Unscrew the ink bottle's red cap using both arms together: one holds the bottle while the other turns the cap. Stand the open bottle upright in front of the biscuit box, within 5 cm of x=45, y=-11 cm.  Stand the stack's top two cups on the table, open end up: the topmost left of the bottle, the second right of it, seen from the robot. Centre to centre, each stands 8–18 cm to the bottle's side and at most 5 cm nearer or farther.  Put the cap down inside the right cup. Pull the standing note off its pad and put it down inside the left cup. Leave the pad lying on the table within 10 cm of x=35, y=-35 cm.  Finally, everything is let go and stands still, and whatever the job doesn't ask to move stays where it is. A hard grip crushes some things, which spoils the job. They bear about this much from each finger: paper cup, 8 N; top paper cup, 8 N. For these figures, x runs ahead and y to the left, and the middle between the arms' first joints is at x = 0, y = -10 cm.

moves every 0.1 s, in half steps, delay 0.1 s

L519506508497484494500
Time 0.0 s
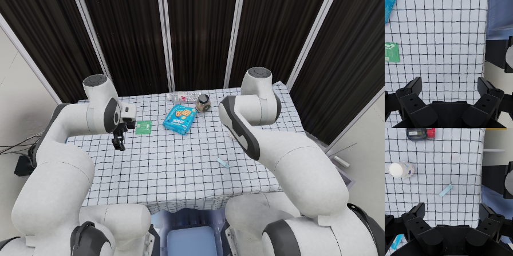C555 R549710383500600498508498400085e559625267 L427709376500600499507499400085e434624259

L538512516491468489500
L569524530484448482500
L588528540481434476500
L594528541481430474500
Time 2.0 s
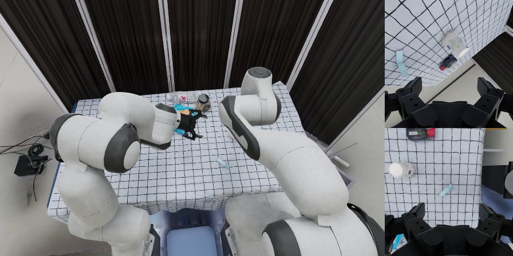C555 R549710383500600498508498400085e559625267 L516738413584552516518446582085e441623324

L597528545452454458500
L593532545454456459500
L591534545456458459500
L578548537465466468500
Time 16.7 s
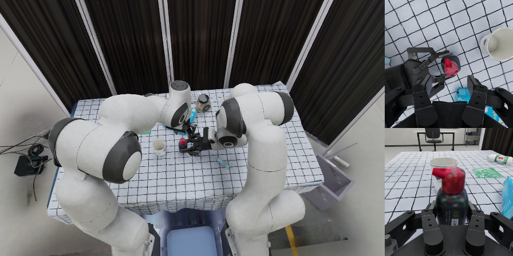C555 R484773407406534506506500600044e546641360 L485745407500600499405500532055e442620316

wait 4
L498512500500500500493
L496526500500500500493
L496546500502500500495
L496554502
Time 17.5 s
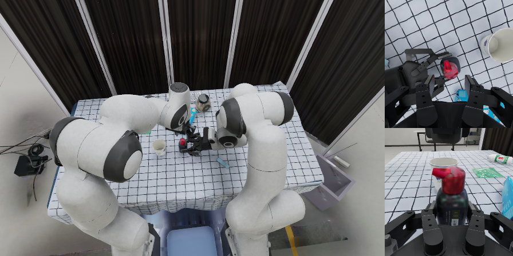C555 R484773407406534506506500600044e546641360 L485749406500600500405500532048e443621317

L496546502
L498536504
L500522504500500500460
L500516502500500500460
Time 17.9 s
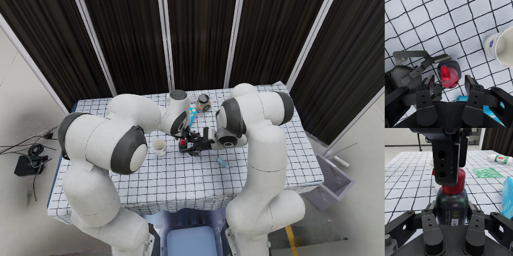C555 R484773407406534506506500600044e546641360 L484757406500600500405500532046e445623322

L500506502500498500460
L502500500500496500465
L500500500500480500470
L500500500500466500470
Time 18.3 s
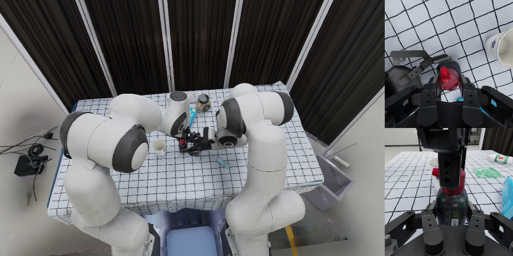C555 R484773407406534506506500600044e546641360 L484759407500600500404500528030e445623323

L500500500500444502470
L500500500500424502490
L502500500500420502490
L502500502500420502490
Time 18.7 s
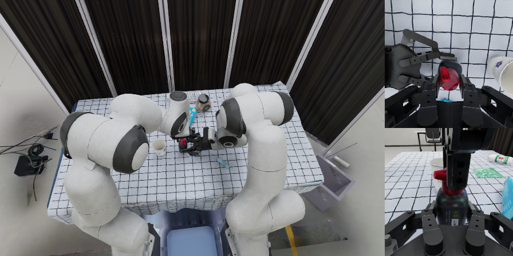C555 R484773407406534506506500600044e546641360 L484759406500600500401500489030e445623323

L502500502500420500490
L502500502500420500490
L502498500500420500490
L502496500500422502490
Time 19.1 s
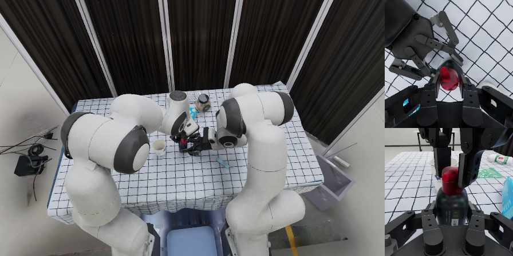C555 R484773407406534506506500600044e546641360 L484759407501600500431500427030e446623323

L502494500500422502490
L500492502500420502490
L500494502500420500490
L500498502500420500490
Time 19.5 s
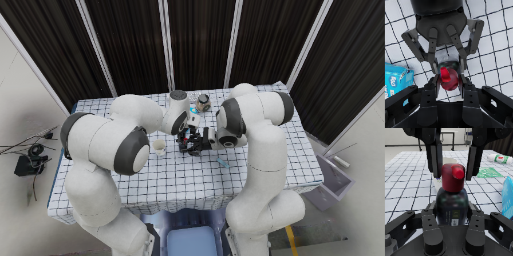C555 R484773407406534506506500600044e546641360 L484757407500600500479500402030e446623322

L502494500500448502490
L502488500500476502490
L502474502500490500490
L500462502
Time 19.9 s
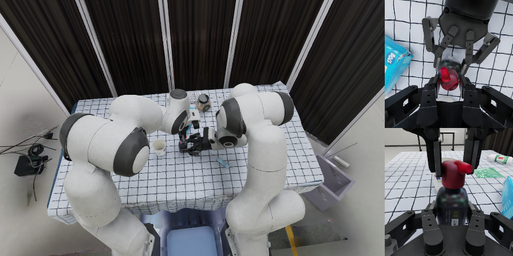C555 R484773407406534506506500600044e546641360 L484756406500600500520500402030e446623321

L500474502
L500492502
L500508500
L500504502
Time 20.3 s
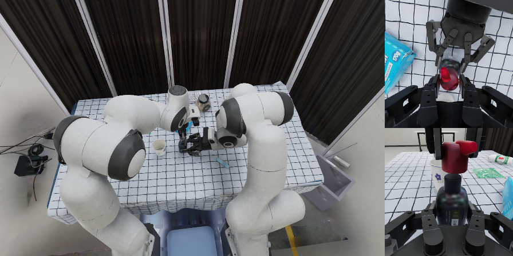C555 R483773407406534506506500600044e546641360 L484751407501600500520499402030e444621318

hold
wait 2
R500502500 L500484500
R500504500 L500468500
R500508500 L502456500501502490490
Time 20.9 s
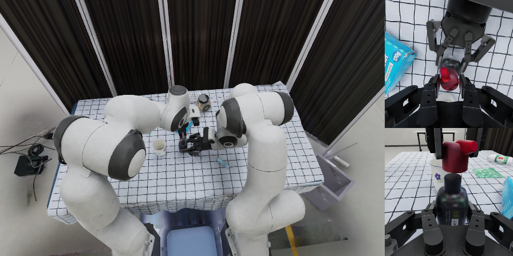C555 R484773407406534506506500600044e546641360 L484750407501600500520500402030e444621317

R500510502 L502460500503504478490
R500508504 L502474500504504466490
R500504504 L504480500504506462490
R500502502500500500540 L508480501505506460490
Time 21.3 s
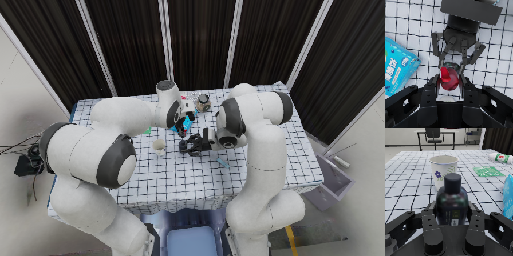C555 R484775407406534506506500600044e546642361 L484742407514599502518499402030e440619312

R500502500500500500540 L510478503505506458490
R514496500500500500540 L506478503505506458490
R526490499500500500533 L506478501505506460490
R553470498500502500525 L508476503505506460490
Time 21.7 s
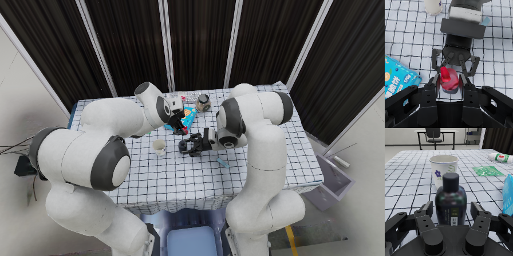C555 R485775407406534506506500600064e547641360 L486737408546589504512498401030e436618309

R567454496500504502516 L508476503505506460490
R573430494499514506508 L506476503505508460490
R569414494501524510500 L505476507505508460490
R569410496503532510500 L507478507505506460490
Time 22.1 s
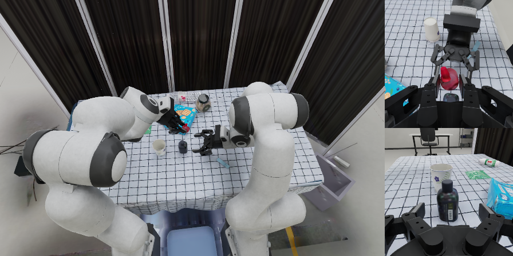C555 R499764407406531513513500599085e553634352 L487732408569572503506498400030e434618310

R572412500503536512500 L505482507504504464490
R591444513503536510500 L504488502503504474490
R606472520503534508500 L504490504502502484490
R617498530505532509500 L502496504501500494490
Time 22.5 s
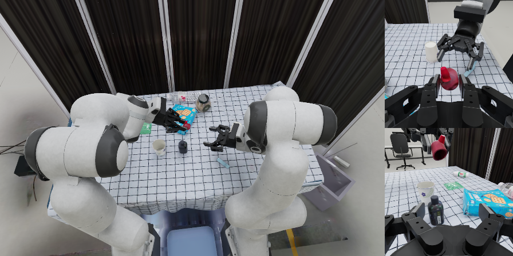C555 R517748408410524537538500592085e560625338 L488728409584555502503500400030e434619314

R619506532505530509500
R621514532503530506500
R621510536504530504500
R615510535506530505500
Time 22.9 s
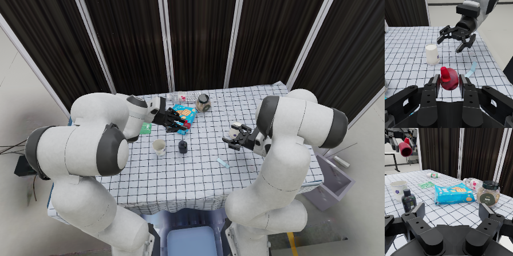C555 R543749415421518558559500581085e569627341 L489727409585553502503500400030e434619314

R613516533505530507500
R581538529503522506500
R553554528502514502500
R511574527
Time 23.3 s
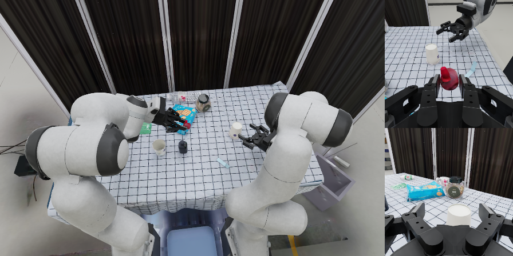C555 R564755421433513573573500568085e576633348 L488728409585553502503500400030e434619314

R493584525
R488566517
R495540511
R501508506
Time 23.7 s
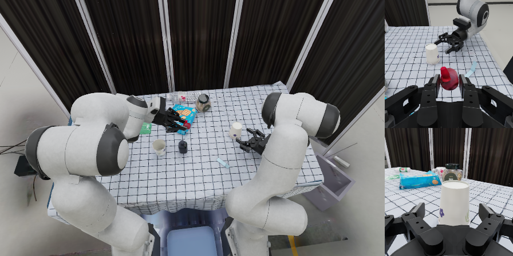C555 R564769425433514573574500567085e579645360 L488728409585553502503500400030e434619314

hold
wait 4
R493504511
R483508522
R469514541
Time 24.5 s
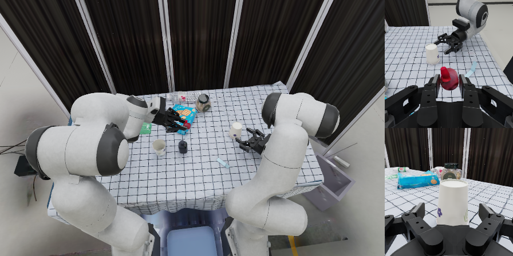C555 R563770426434513574574500567085e579646361 L488728409585553502503500400030e434619314

R462518550
R464514546500502500489
R472508537500502500489
R483502522500500502492
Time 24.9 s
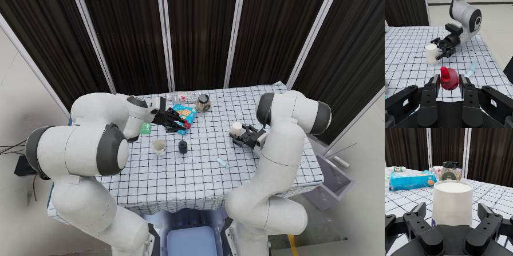C555 R555772435434513574575500566078e576648364 L488728409585553502503500400030e434619314

R488502517
R495502507
R496502502
hold
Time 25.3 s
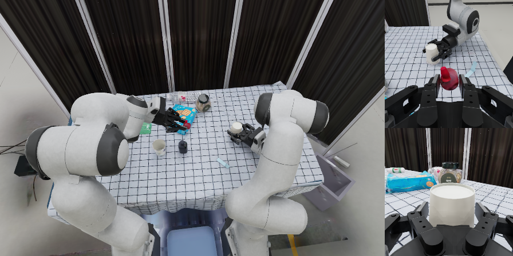C555 R553772438434513574574500567074e575649365 L488728409585553502503500400030e434619314

hold
R500502500498500500481
R500504500498500500481
R500502500500500500484
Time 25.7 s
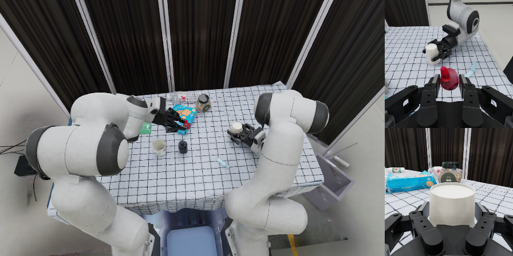C555 R553773438434513574575500567066e575649365 L488728409585553502503500400030e434619314

R500500500500500500493
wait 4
R500490500
R500478500
R500454500
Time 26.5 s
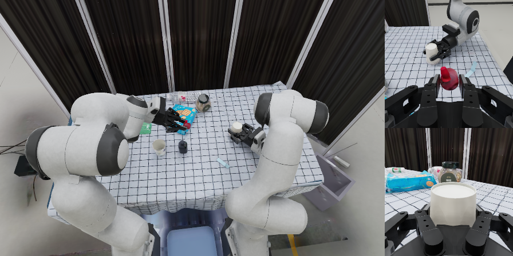C555 R553772438434513574575500567055e575648364 L488728409585553502503500400030e434619314

R500440498
R498422496
R498414496
R497414494505496494500
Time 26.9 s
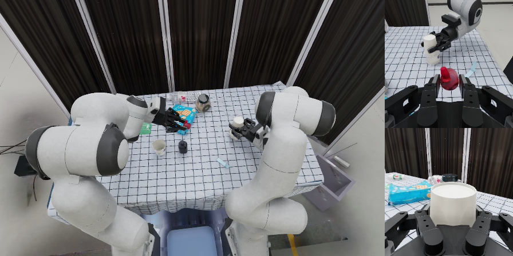C555 R553761439434513574575500566055e573640357 L488728409585553502503500400030e434619314

R493420493507494491500
R482454484523480474500
R470480478537470458500
R467498476542464452500
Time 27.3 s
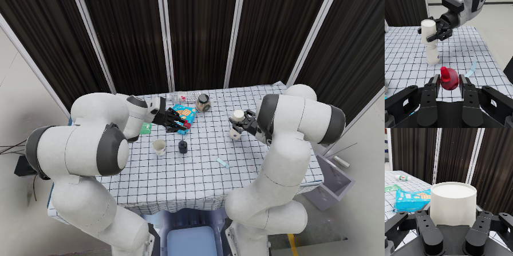C555 R550744437429513569566480572055e569629344 L488728409585553502503500400030e434619314

R465496476544462451500
R465494476546462449500
R467496476546462449500
R467498474544462449500
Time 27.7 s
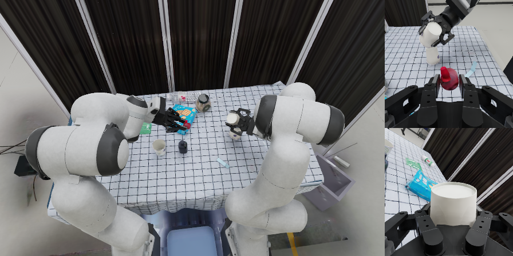C555 R543744432418521553529435571055e567627342 L488728409585553502503500400030e434619314

R467496476544462449500
R467494476546462451500
R465498474546462451500
R467502474547460455500
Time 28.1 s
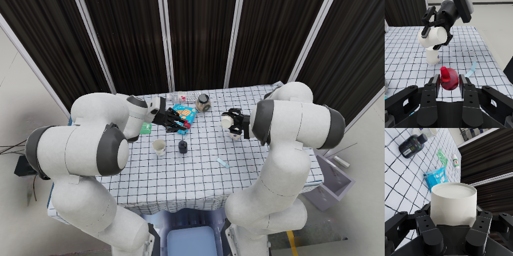C555 R535743427416537539481412544055e563624336 L488728409585553502503500400030e434619314

R465502476547458459500
R469504476546454465500
R470508476548450469500
R470508476547446473500
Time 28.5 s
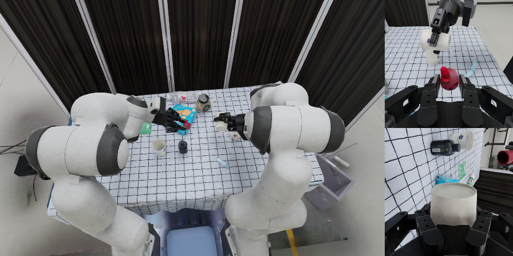C555 R527743422417550527448415498055e560622331 L488728409585553502503500400030e434619314

R470510478547444475500
R468510480547442477500
R470510480547442477500
R472512481547444477500
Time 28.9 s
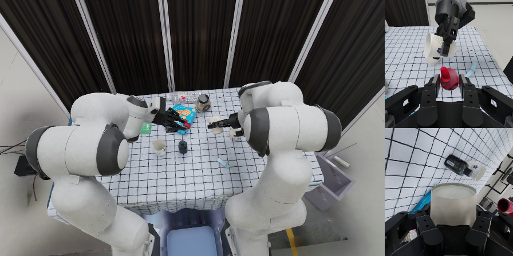C555 R520745417419558511447435446055e558621330 L488728409585553502503500400030e434619314

R470512480547444477500
R470510478547444477500
R470510478547444475500
R474510479545446477500
